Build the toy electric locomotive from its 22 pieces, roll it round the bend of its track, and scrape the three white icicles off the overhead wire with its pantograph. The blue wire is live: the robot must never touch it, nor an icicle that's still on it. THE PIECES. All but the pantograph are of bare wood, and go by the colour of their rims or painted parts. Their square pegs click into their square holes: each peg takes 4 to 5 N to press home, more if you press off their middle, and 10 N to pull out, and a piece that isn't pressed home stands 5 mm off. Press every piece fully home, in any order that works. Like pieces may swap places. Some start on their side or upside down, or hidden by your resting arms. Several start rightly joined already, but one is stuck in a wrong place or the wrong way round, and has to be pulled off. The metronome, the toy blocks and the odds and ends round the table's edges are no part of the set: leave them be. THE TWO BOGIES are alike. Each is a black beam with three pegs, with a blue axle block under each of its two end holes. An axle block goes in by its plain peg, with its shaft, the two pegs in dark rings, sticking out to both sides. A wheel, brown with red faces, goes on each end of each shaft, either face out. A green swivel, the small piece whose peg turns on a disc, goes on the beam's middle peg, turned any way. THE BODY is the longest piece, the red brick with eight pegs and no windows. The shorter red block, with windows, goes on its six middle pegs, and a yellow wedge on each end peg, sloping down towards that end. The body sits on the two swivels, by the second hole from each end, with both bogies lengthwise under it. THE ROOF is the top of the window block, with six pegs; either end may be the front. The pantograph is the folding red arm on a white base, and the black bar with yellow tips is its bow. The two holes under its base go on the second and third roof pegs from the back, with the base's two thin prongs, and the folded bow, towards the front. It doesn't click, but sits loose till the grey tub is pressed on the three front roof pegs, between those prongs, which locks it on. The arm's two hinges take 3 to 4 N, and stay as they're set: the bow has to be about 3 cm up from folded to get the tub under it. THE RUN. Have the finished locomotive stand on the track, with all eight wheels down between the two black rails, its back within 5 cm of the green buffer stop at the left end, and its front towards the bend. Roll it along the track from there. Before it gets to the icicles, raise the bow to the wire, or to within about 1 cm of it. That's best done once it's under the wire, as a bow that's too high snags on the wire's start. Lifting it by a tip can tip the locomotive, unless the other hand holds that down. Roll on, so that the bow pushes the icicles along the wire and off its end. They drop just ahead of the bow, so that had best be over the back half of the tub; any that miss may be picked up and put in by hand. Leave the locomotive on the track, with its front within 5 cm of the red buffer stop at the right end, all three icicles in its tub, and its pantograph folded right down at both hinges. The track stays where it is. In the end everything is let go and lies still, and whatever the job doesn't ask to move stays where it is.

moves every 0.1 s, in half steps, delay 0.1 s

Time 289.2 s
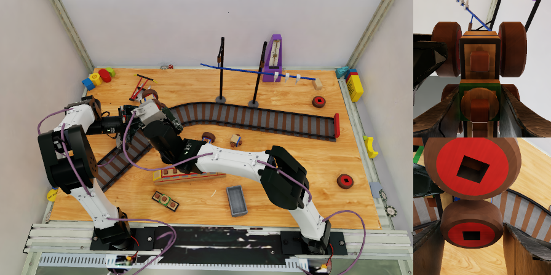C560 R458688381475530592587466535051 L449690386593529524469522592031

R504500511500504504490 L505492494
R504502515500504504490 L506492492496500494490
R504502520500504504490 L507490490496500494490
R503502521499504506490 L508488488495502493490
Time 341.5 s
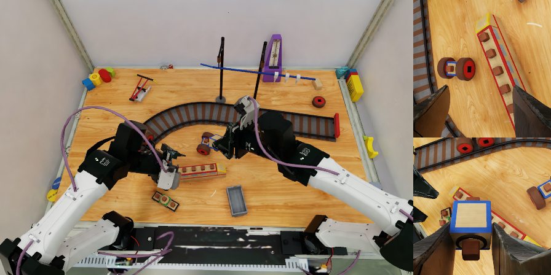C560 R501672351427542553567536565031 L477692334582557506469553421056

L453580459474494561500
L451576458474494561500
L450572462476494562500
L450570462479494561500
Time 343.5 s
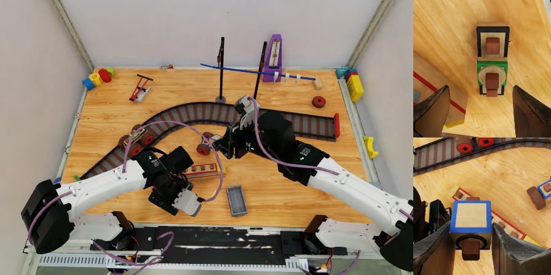C560 R501672351427542553567536565031 L463724322519598492445504416056

L481524480490498511500
L481524480490498511500
L479522479490498511500
L479524479490498511500
L479524479490500511500
L479524479490500511500
L479522479490498511500
L479522479490500511500
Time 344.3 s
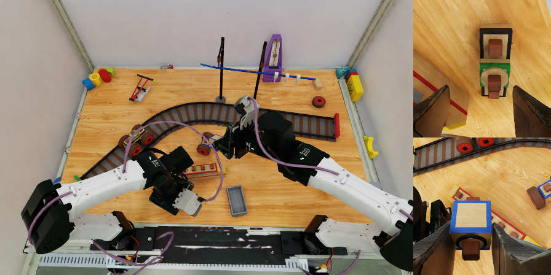C560 R501672351427542553567536565031 L463724323520598492446504416056

L479522479490500511500
L477522478490500511500
L477522478489500513500
L479522479490500511500
L479522479490498511500
L477522478490498511500
L479522479490500511500
L479522479490500511500
L479522479490500511500
L479522479490500511500
L479522479490500511500
L481520480490500511500
L486512484492498507500
L492506489496498505500
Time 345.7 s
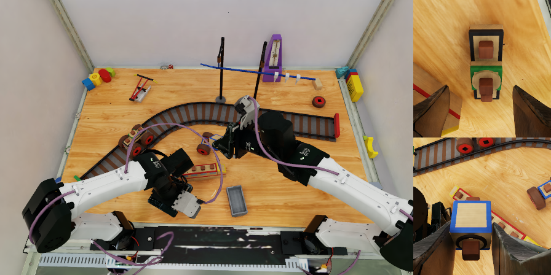C560 R501672351426542553567536565031 L462726321517598490445501416056

L493502492
L495502493
L495502493
L495502493
L492514498496498503500
L487526503498496504500
L489526504498496504500
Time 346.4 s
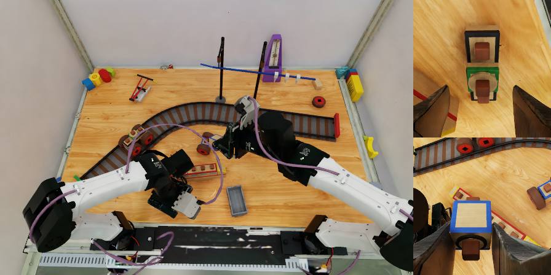C560 R501672351427542553567536565031 L461727320516598489446499416056

L496528505
L501524507
L501526507
L499518506
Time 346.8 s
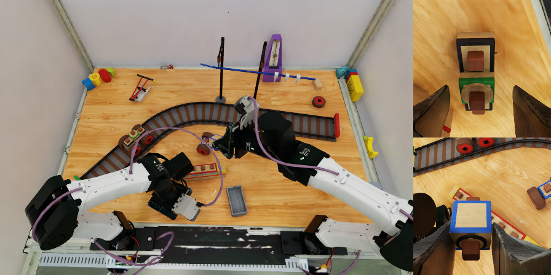C560 R501672351426542553567536565031 L460732320514598488446497416056

L501516507
L501516507
L499520506
L497522505
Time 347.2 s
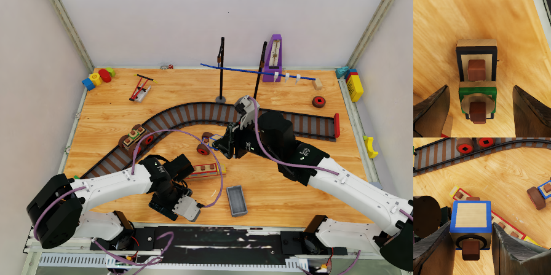C560 R501672351426542553567536565031 L461734320514598488446498416056

L499516506
L499510506
L499504506
L497502505
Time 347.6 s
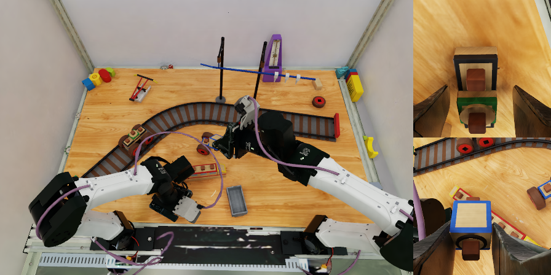C560 R501672351426542553567536565031 L461736320514598488446498416056

L496502505
L496502505
L494502504
L494502504
L494502504
L494502504
L494502504
L496502503
hold
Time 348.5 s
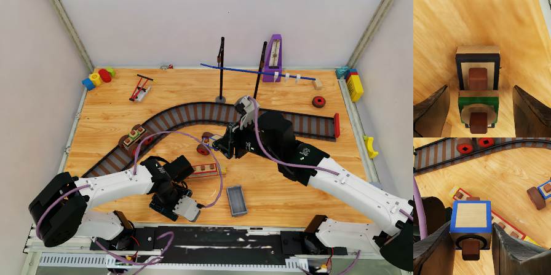C560 R501672351426542553567536565031 L460737321515598489447498415056

hold
hold
L500500500500500500463
L500500500500500500463
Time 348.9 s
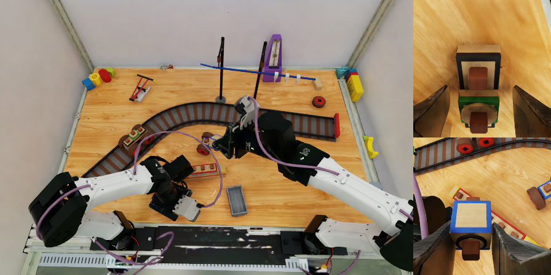C560 R501672351426542553567536565031 L460737321515598489447498415051

L500500500500500500472
L500500500500500500488
L500500500500500500488
L500500500500500500488
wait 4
L500484500
L500468500
L514446503504504493490
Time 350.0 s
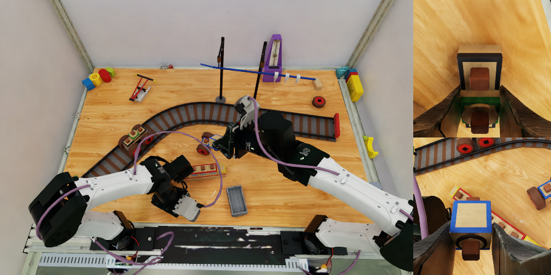C560 R501672351426542553567536565031 L460737321514598489447498415031

L533424510507508486490
L556396518515510474490
L565380521517514466490
L572370526521512461490
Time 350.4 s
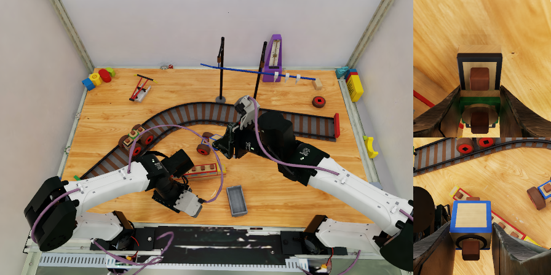C560 R501672351426542553567536565031 L464727323521598493447506416031

L573366534522510460490
L572362540524504460490
L571360546527502460490
L563356549527498458490
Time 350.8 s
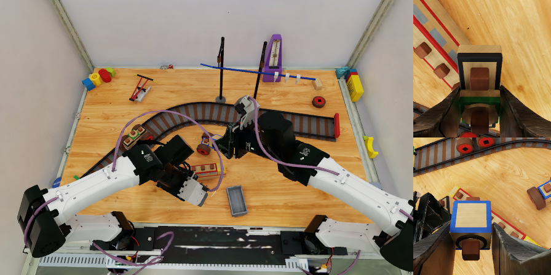C560 R501672351426542553567536565031 L474710330537593505447525419031

L557352552529494459490
L551346554530492457490
L546340561531486455490
L537340570529480454490
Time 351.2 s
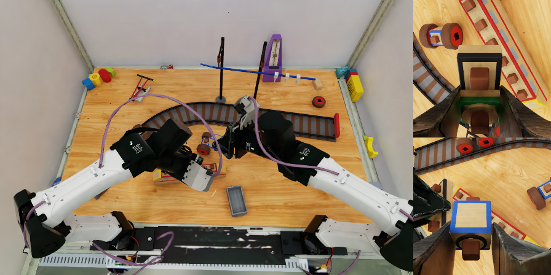C560 R501672351426542553567536565031 L482692338552584517454544423031

L534338577530474452490
L528344587528468452490
L527352596526464452490
L520366604521460452490
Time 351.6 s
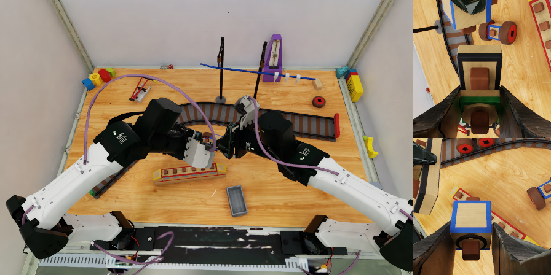C560 R501672351426542553567536565031 L485673348563570533473560425031

L515374610517458452490
L510386607516458454490
L505396603515460456490
L504406587513466460490
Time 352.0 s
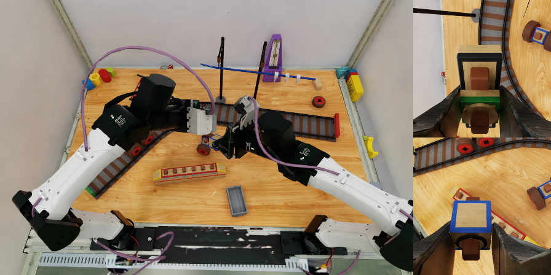C560 R501672351426542553567536565031 L487661363564559549497566425031

L499418589513466464490
L494424593514464467490
L492430594514464471490
L488452592512464481490
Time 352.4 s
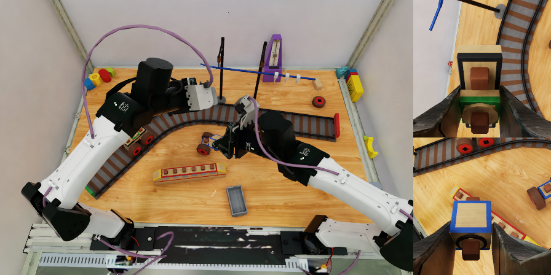C560 R501672351426542553567536565031 L486657375560553560516566426031

L484470590509464491490
L485478580507466495490
L483500570504468506490
L480516559501470516490
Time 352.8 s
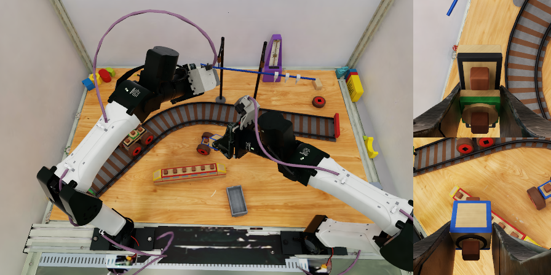C560 R501672351426542553567536565031 L484660388549555568526565428031

L482508540502476514490
L479520530500480522490
L478526523497482530490
L481534520495486538490
